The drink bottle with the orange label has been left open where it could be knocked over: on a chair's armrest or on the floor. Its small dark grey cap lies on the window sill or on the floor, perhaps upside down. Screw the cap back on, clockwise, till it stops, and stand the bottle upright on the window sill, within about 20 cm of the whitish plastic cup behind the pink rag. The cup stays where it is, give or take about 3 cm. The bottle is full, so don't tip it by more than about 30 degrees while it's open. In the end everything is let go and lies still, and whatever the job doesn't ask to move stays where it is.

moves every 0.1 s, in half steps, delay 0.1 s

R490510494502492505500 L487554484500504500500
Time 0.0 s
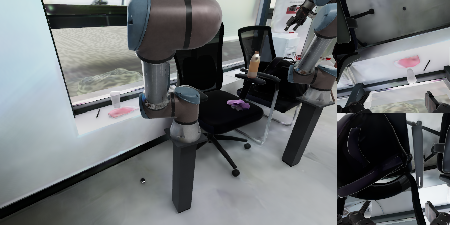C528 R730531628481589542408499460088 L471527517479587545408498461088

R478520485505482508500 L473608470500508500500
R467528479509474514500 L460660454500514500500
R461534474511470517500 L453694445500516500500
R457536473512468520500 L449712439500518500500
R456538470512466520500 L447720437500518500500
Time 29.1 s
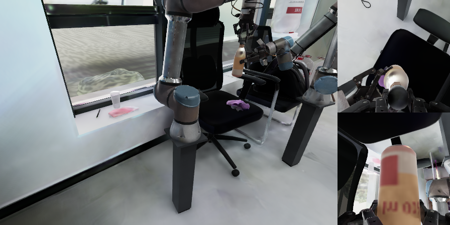C528 R611565542406534494506500400065 L614539544500600499415500553034

L499514497
L498514499
L498514499
L497516501
L497516501
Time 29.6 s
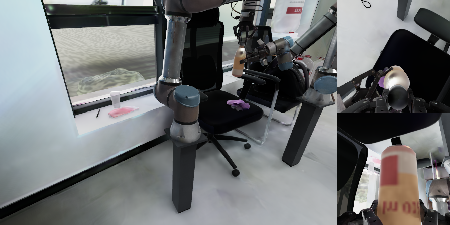C528 R611566542406534494506500400065 L614542543500600499415500553034

L497516501
L497516501
L497514501
L497512501
L497508501502522501490
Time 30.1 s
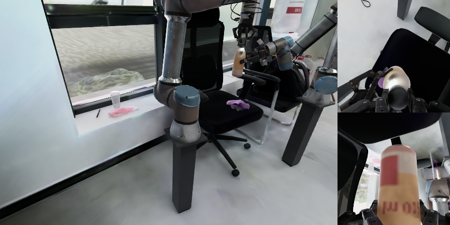C528 R611566542406535494506500400065 L614544543500600499415500553034

L497506501500546500490
L497504501500590500490
L498504499500624500490
L500502500500652500490
L500502500500668500490
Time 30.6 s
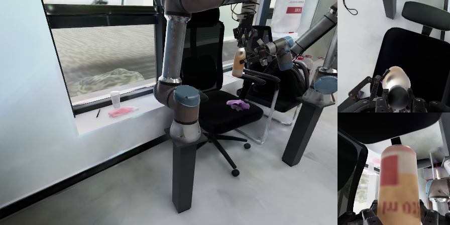C528 R611566542406535494506499400065 L615544543500600499442500582034

L500502500500656500490
L498502499500640500490
L497502501500616500490
L497502501500598500490
L497502501500584500490
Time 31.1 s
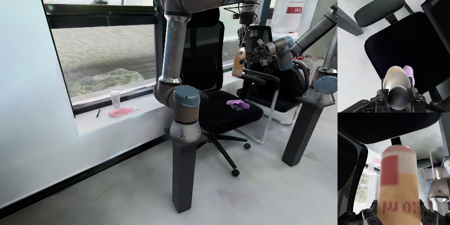C528 R611566542406535494506500400065 L615544543500600499513501599034

L497502501500574500490
L497502501500570500490
L497502501502568501490
L496502500502568501490
L496502500502566501490
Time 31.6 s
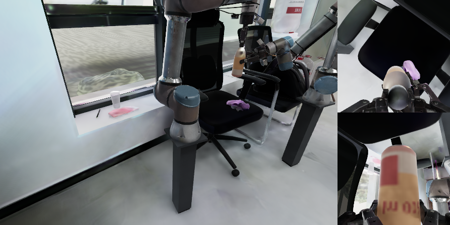C528 R611566542406534494506500400065 L615545543500600499549501587034

L496502500500566500490
L498500499500566500490
L498500499500550500490
L498500499500536500490
L498500499500520500490
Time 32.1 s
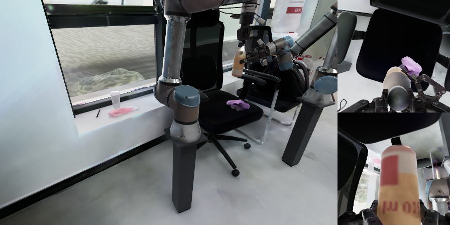C528 R611566542406534494506500400065 L615545543500600500573500568034

L498500499500510500490
hold
hold
hold
hold
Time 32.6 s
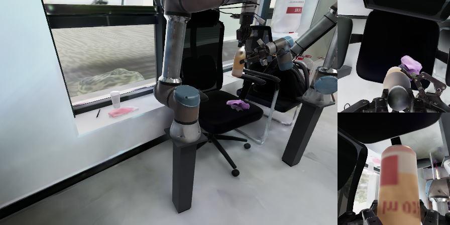C528 R611566542406534494506500400065 L615545543500600500577500564034

L498500499500512500490
L498500499500524500490
L500500500500534500490
L500500500500542500490
L500500500500534500490
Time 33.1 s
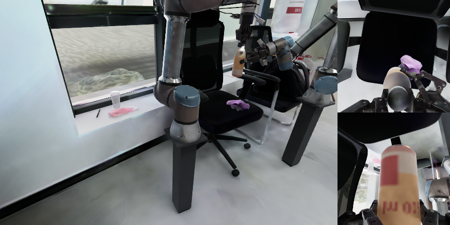C528 R611565542406534494506500400065 L614545543500600500583500556034

L500500500500524500490
L500500500500514500490
L500500500500506500490
hold
hold
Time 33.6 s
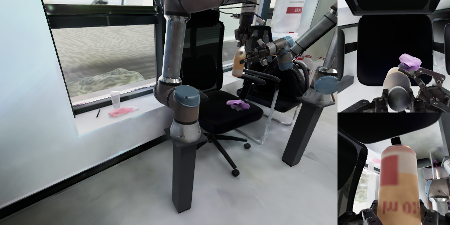C528 R611565542406534494506500400065 L614545543500600500588500547034

hold
R500500500500500500524
R502500501500500500524
R500500500500500500524
R500500500500500500524
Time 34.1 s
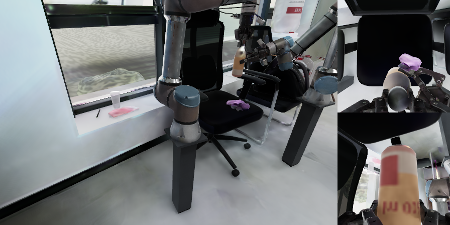C528 R611565542406534494506500400065 L614545543500600500588500547034

R514496501500500500523 L486500499
R527492502500500500507 L468496498
R544488502 L449494498
R559484504 L434492498
R574478503 L416492495
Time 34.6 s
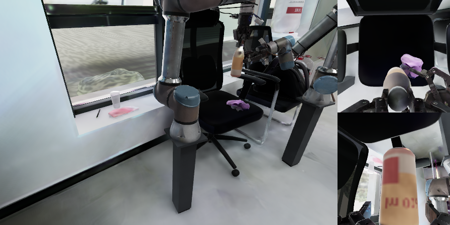C528 R614564542406534494506500400088 L610544543500600500588500547034

R585474503 L402490494
R591470503 L377490486500498500490
R595470505 L353490480500494500490
R587474504 L324494466500488500490
R578478503 L299496454500480500490
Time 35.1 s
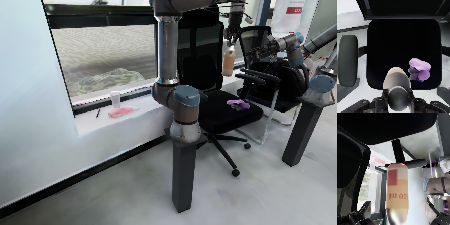C528 R627559543406534494506500400088 L593543541500600500588500548034

R566482502 L282500443500474500490
R556486500 L272502435500472500490
R539490500 L266504428500470500490
R526496499 L265506426500468500490
R515500499 L263508430500468500490
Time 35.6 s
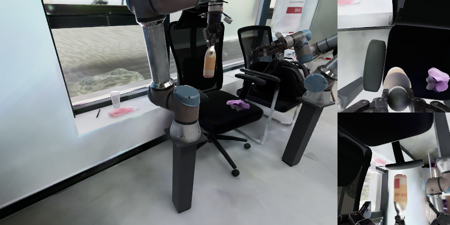C528 R636556543406534494506500400088 L559543532499600500580501560034

R507502498 L263510431500468500490
R504504500 L261514441500468500490
L258518449500466500490
L257524462500466500490
L256528472500466500490
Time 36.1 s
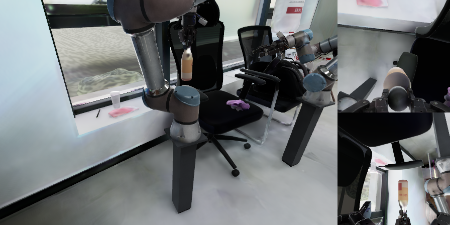C528 R637556543406534494506500400088 L523545524499600499569501572034

L257536485501466498490
L256540498503466499490
L259548514500466500490
L259554524500466500490
L262560538500466500490
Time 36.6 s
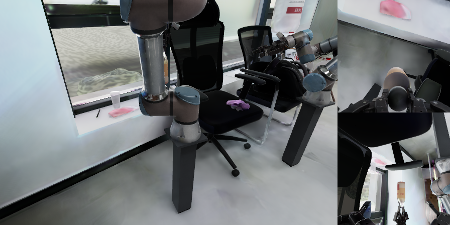C528 R637556543406534494506500400088 L487551523500600499555501583034

L262564549502466501490
L264568561502468501490
L267572568502468501490
L270574574502468501490
L271576576500468500490
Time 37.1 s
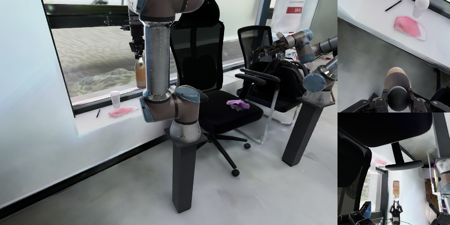C528 R637556543406534494506500400088 L452561532500600500540500592034

L271578576500468500490
L270578578500468500490
L272580579500468500490
L272580579500468500490
L279586588502466501490
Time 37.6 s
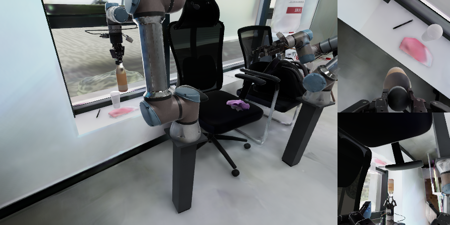C528 R637556543406534494506500400088 L419572543500600499525501597034

L285592595502466501490
L304606613502466501490
L322618626500466500490
L350632643500466500490
L373644656500466500490
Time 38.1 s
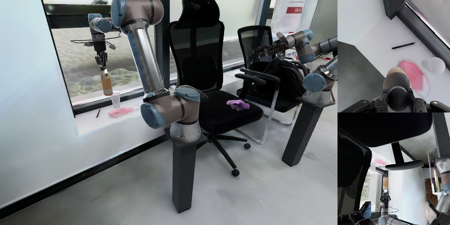C528 R637556543406534494506500400088 L389587560500600500508500600034

L396652651500468500490
L414658645500470500490
L439652614500478500490
L458646585500484500490
L475628553500490500490
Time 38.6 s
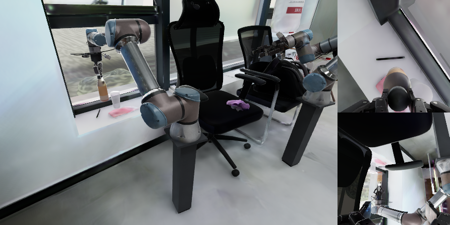C528 R637556543406534494506500400088 L375609580500600500493500600034

L486612531
L493590519
L496574509
L499562504
L499552502
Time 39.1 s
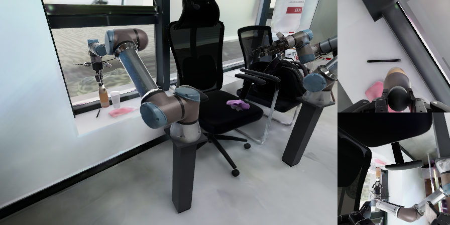C528 R637556543406534494506500400088 L374624584500600500491500600034

L499542502
L499534502
L499528502
L499526502
L499520502
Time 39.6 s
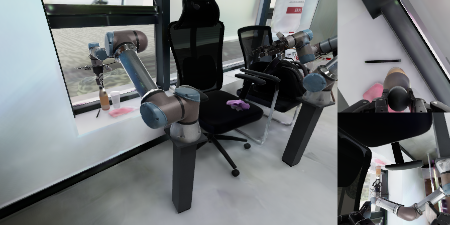C528 R637556543406534494506500400088 L374629584500600500491500600034

L499514502
L499510502
L500506500
L500504500
hold
